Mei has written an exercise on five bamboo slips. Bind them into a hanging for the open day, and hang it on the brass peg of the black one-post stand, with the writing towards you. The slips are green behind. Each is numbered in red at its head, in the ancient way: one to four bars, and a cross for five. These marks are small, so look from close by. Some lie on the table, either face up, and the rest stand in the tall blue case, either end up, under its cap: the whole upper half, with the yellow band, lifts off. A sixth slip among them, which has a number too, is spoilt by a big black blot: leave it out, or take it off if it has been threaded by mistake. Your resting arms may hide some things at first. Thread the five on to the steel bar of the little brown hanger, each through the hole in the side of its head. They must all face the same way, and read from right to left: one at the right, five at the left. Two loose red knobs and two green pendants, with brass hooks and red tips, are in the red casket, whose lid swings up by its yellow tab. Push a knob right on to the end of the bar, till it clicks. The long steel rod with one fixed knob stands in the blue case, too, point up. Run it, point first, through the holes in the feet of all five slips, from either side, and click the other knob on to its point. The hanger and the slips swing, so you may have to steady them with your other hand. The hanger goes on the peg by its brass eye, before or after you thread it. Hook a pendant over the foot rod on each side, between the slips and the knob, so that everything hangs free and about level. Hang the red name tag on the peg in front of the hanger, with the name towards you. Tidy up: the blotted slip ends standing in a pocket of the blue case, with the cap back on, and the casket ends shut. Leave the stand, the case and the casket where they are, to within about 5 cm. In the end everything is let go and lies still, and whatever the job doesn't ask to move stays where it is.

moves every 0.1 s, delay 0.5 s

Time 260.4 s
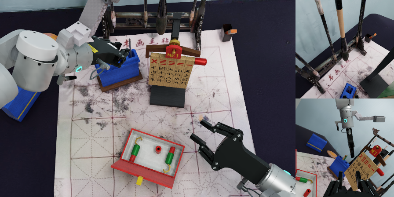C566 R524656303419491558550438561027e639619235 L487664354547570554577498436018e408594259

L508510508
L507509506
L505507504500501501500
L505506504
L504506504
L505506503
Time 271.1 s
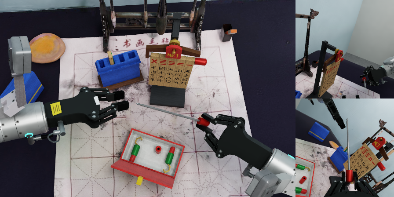C566 R527661310418504557540434563015e640615235 L490649316594519529534466412015e391604232

R534515516498502489490 L504514517504506510500
R522509511499501493490 L503509512502504506500e509504513
R520508514499501494490 L502509512502503506500e510505512
R523512519498501492490 L503514514503504508500
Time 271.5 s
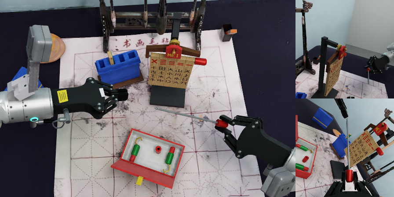C566 R537667311419516557532431565015e643609232 L492654321593528524531474408000e394604239

R528513525498502491490 L505514516504506509500
R518507517499501494490 L503508512503504506500
R517507517499501494490 L502509512503503506500
R519510519498501493490 L501513513503505508500
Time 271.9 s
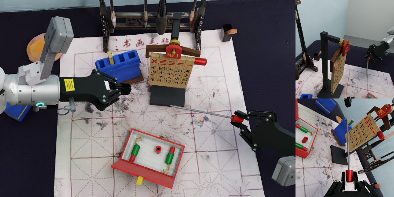C566 R547672316422527557525430567015e644607230 L492659326591538519527482405000e398604246

R521509521499501493490 L503511513503505508500
R516507517499501495490 L503508512503503506500
R510505511500501497490 L502505508502502504500
R503503508500500497490 L501506508502503504500
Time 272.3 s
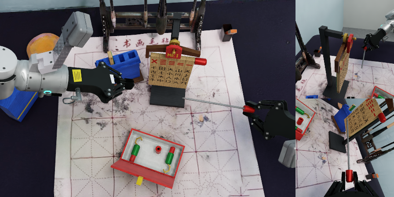C566 R556676323426536557518429568015e643606231 L494664331587547515523489403000e403605253

R500504506 L501507509502503505500
R499502506500500498490 L502507508502502505500
R500503505 L502505507502502504500
R500502505499500499490 L501505506502502503500
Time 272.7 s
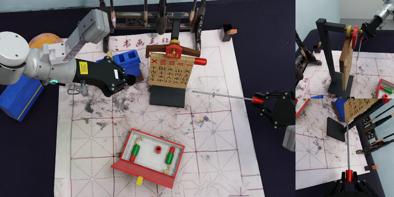C566 R562679330430543557513429569015e643607233 L494668335583555512518494402000e409604258

R500503504499501498490 L501504506502502503500
R500502505 L501505506501502504500
R498501504 L501504506501502503500
R500501503 L500502504
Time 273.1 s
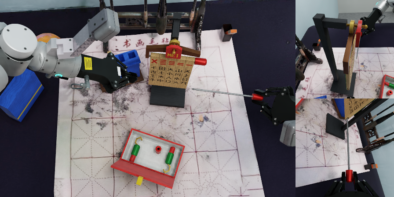C566 R563680333431545557511429569015e642608235 L495671338580560510514498401000e412604261

L499501502
hold
hold
hold
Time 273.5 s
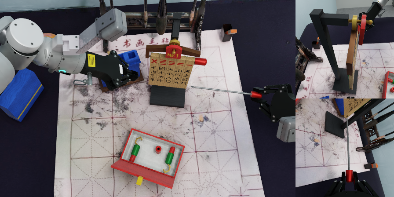C566 R562681334433547557511429570015e642609236 L495673340577563509511500401000e415604264

R499500500 L505500499
R498500500500500499490 L509500499
R498499500 L509500498
R498499500 L508500499
L508500499
L508500499
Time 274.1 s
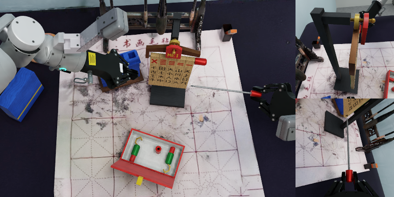C566 R562681335433547557511429570015e641609236 L495673341577564509511501401000e417604264

L507499499
L506500499
L504500499
hold
